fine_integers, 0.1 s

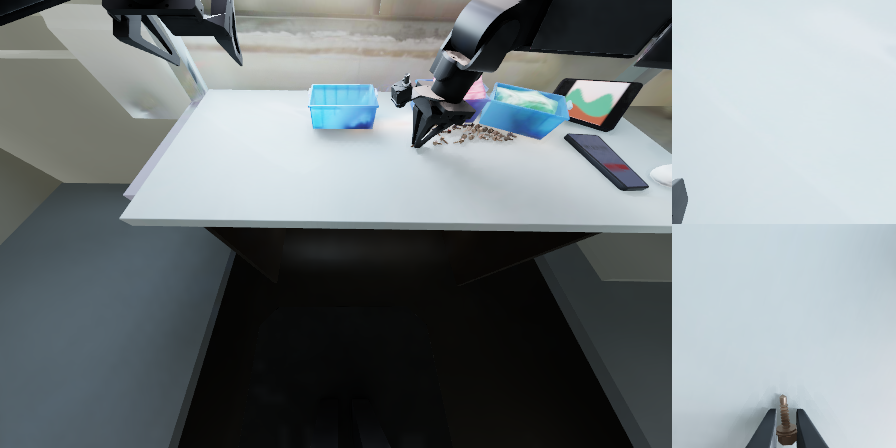R 572 -153 13, -4 17 -98, 96 26 1, 9. L 596 228 150, 47 1 -88, 0 -100 -1, 99. Base. Camera 218 24 273, 50 0 -87, 0 -100 0
57218,-15284,1289,-18212,-23881,-1685,884,59645,22830,14974,-30413,9,-7639,9901,0,0,0

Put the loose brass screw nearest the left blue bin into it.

56873,-15397,2340,-18201,-23575,-1446,0,59636,22811,14974,-30412,29,-7654,9900,0,0,7
